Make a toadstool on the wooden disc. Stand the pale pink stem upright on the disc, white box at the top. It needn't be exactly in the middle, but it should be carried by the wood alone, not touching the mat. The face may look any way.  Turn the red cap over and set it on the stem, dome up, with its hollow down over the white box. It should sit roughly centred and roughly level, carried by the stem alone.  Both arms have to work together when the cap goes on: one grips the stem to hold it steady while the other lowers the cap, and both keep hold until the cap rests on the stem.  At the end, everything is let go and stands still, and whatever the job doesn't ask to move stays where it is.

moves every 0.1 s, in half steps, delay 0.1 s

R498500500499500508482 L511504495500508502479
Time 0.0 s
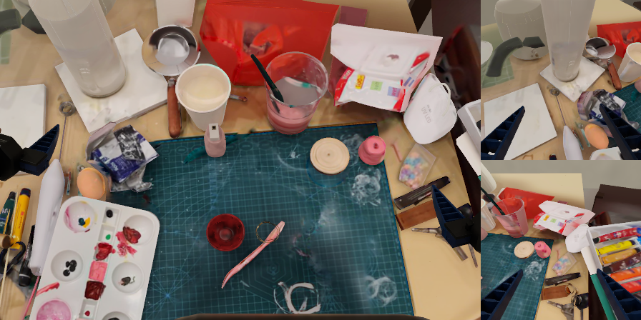C569 R579663302479558579597503524101e581649190 L424666327524559577596498472101e421656220

R494502499498498516483 L522508489500514502479
R492504499494496529491e532486501 L546518476497528504489e455482477
R488504500490496541500e540482504 L565526467495542505500e439474475
R482504495485498546500 L570534460495548509500
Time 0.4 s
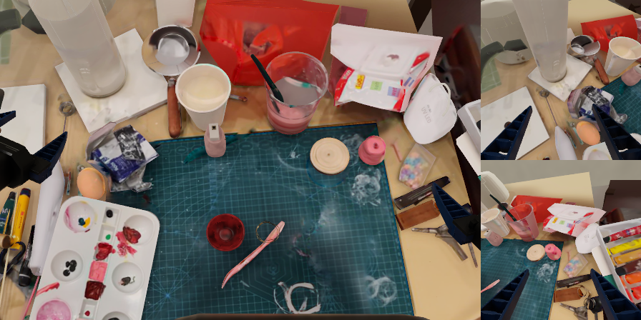C569 R576663302466555576594521526084e584648191 L432667324535560572590500457081e417654218

R471500494485500548500 L574530462495550507500
R463496493483500548500 L576530460495550507500e452472509
R457496492483500548500e516492502 L576528464497550508500e447466517
R453494491483502548500e515490496 L574532460495550507500
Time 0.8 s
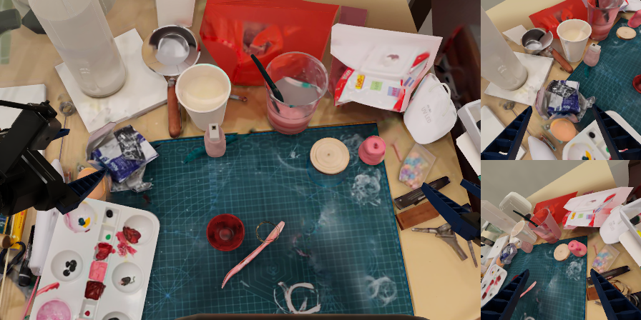C569 R569663301447548570580556522084e587648193 L448673316555564554568503427081e408649219

R450500485477502547500 L576528462495550507500
R449498487479500548500 L576526462497552508500e477474549
R447496488481500550500 L578526463497550508500e476468555
R447494490479502549500e488504496 L574528462495550507500
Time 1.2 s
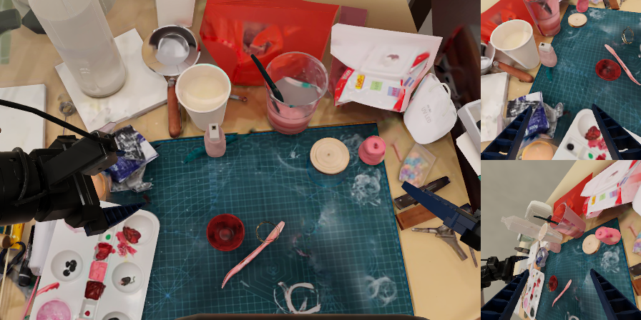C569 R558661298432535564554583511084e587648193 L464679307567568529536504407081e404645227

R447494490479500549500e489502492 L576526462497552508500
R447498486479500548500 L576524464497550508500
R449498487481502546500 L576524462497548506500e516476575
R457496490484500540500 L563520471497540504500e509470566
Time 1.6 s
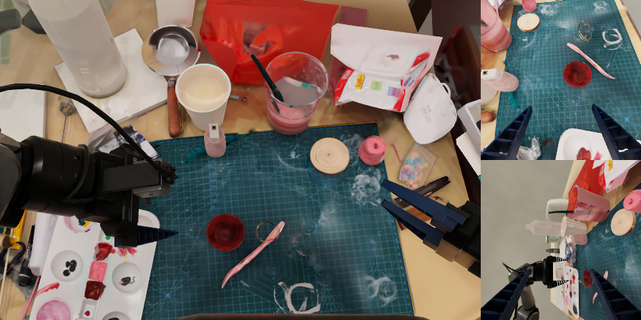C569 R547659296423518561521598498084e583649192 L480685299569572501500502400081e406642240

R465498491485500532500e487502492 L546518476497534506500
R477500495491500521500e499496490 L533510484499522504500
R485504494494500513500 L521506491500514502500
R494502497497500506500 L507504495500506502500e493480519
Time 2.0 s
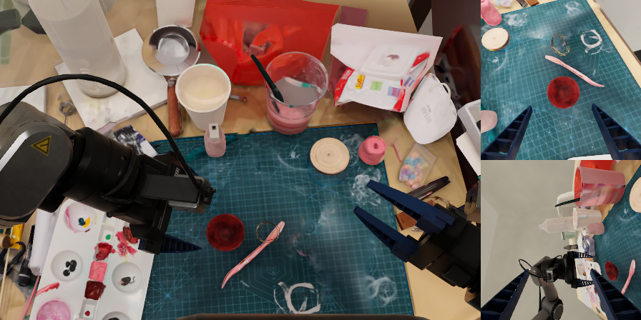C569 R541658295420507560501599490084e580650191 L489688294566574486479500402081e409639250

L504500499e488480512
hold
hold
hold
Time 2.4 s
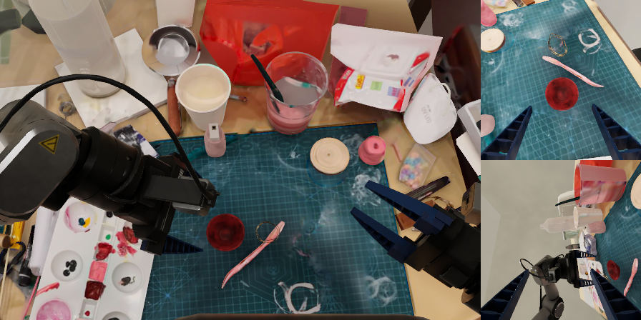C569 R540658294420506560499599489084e579650191 L489688294565574485478500403081e408637252

hold
L504504501
L506510499
L515522496
L521532493e500490512
L526536490e500488514
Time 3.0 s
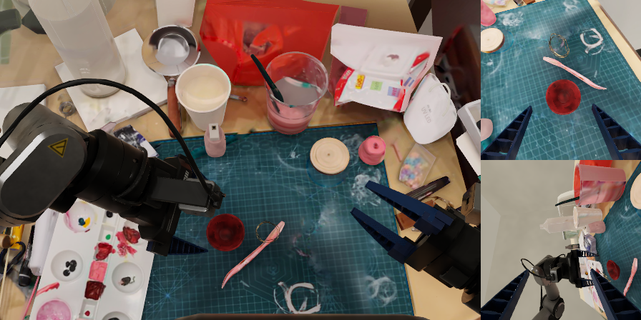C569 R540658294420506560499599489084e579650191 L492691294566574486478500402081e410638252

L519536493
L521528493
L519522495
L512516498
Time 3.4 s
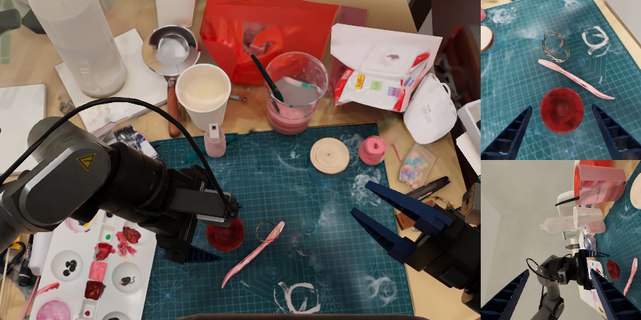C569 R540658294420506560499599489084e579650191 L497697292565574485478500402081e411637253

L507512497
L502506498500502500460e499494508
L500504498500502500460e497492508
L497502504500500500460
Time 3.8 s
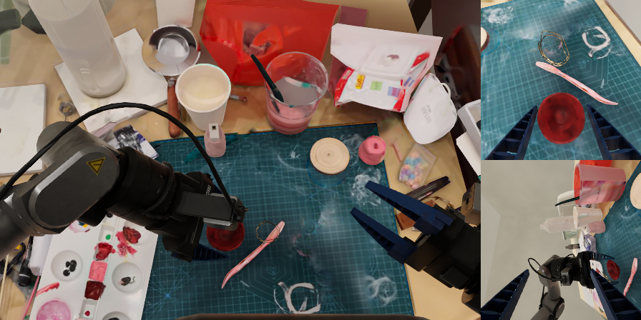C569 R540658294420506560499599489084e579650191 L498699292565574485477500403062e412638254

L500502502500500500460
L500502502500500500460
L498502500500500500460
hold
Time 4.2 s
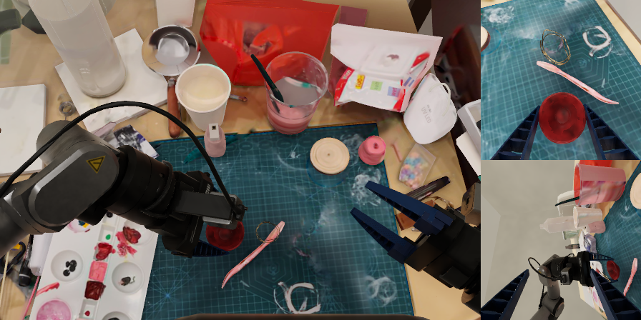C569 R540658294420506560499599489084e579650191 L498699292566574485478500403058e411637254

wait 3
R494500499497500506500 L500486500
R486498498494500513500 L500470500
R473496494488502527500 L507434507501494490490
R461494492485502536500 L514408512501490480490
R455494492484502540500e476502486 L520402517500482470490
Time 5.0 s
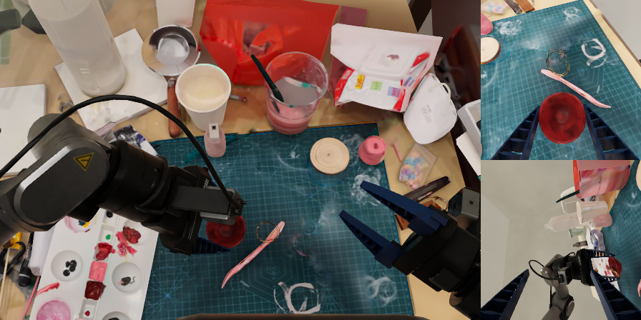C569 R536658294420498560485597483084e576651190 L499690292569571486480500402058e409636253

R455494492484502542500e480500485 L525400520499476462490
R453498487482500542500 L526404518500476460490
R453496489482500544500 L526404518500476460490
R455494492482502544500 L526412514498476459490
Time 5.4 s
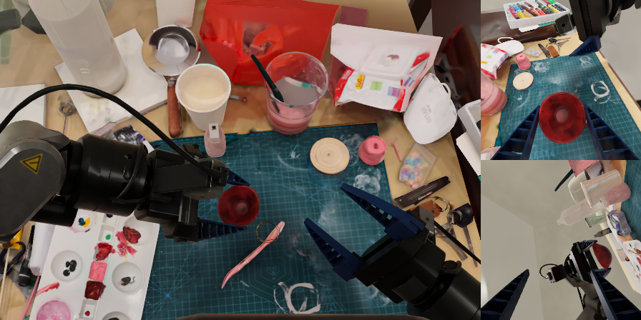C569 R527656292424481562456585471084e570652187 L504669296587549499497504400058e405638246

R455494492482502542500e480498487 L531418510498476459490
R463496493487502535500e497496490 L530442504497480465490
R467502489488498527500 L527458498498484471490
R479500495491500519500 L517474496499490482490
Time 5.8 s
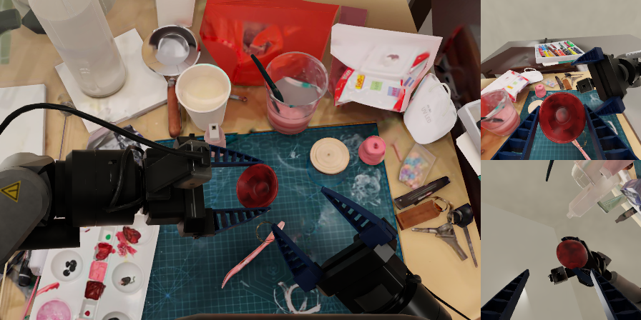C569 R519655290432468566434566463084e565652185 L510654298596524513513501401058e405643237

R486498498494500511500 L510484497500494488490
R494498499e516498500 L506490501501498494490e514512490
Re522498501 L502494500
L500496502
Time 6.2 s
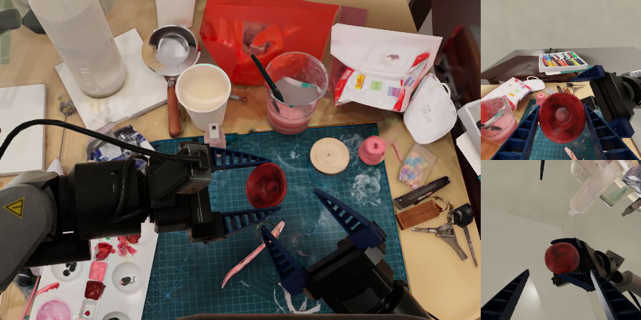C569 R517655289434466567429559461084e564652184 L512652297597518516517500401058e408647233

hold
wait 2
R497498506
R495498509
R486496516
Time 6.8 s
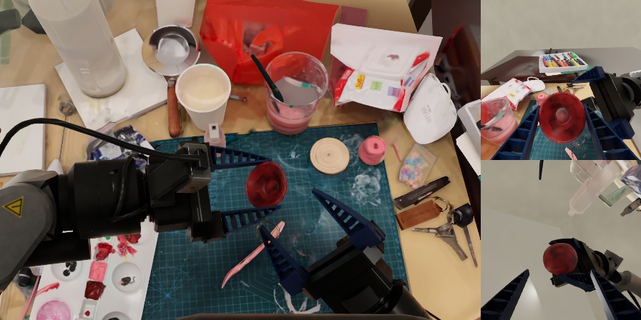C569 R516654290434466567430559461084e565652185 L512651297597517516517500401058e408647233

R479494523502502500500e518506519
R476488525e523506523
R473492520
R477488519
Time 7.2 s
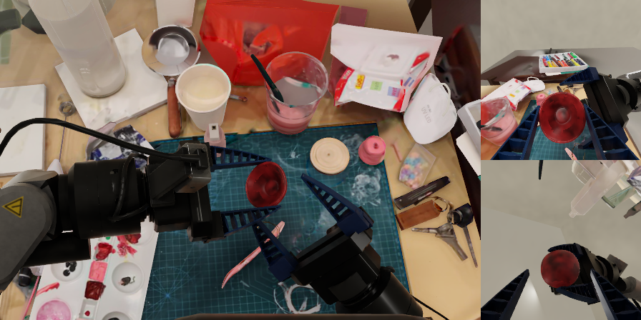C569 R512653295435465567429560462084e567653188 L512651297597517516517500401058e408647233

R481488518
R488492510e516502514
R493494507e521500511
R494500501500498500460
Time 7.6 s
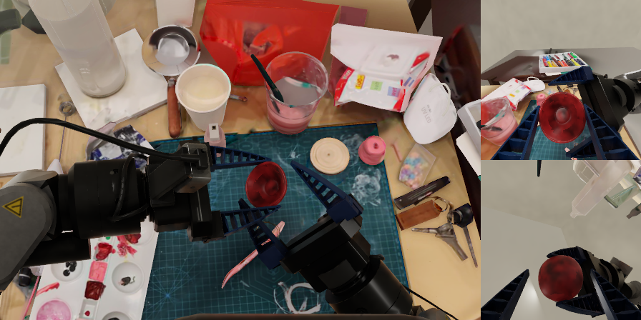C569 R509651298435465567429560463084e568654191 L512651298597517516517500401058e408647233

R496498499500500500460
R500500500500500500460
R500500500500500500460
R500500500500500500460
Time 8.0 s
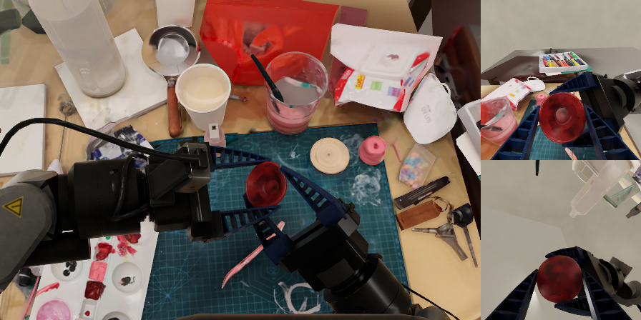C569 R509651298435465567429560462059e569654192 L512651298597517516517500401058e408647233

R500500500500500500460
hold
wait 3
L500500500500500500521
L500500500500500500521
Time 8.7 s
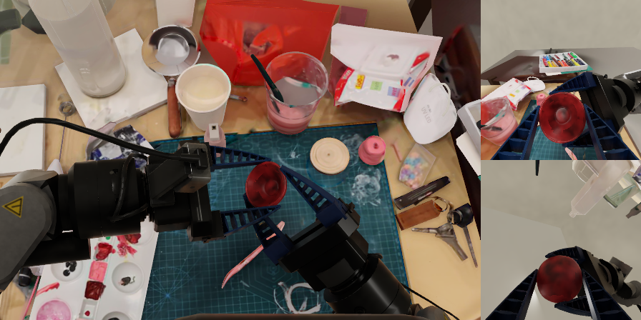C569 R509651298435465567429560462058e569654192 L512651298597517516517500401059e408647233

L500500500500500500517
hold
hold
hold
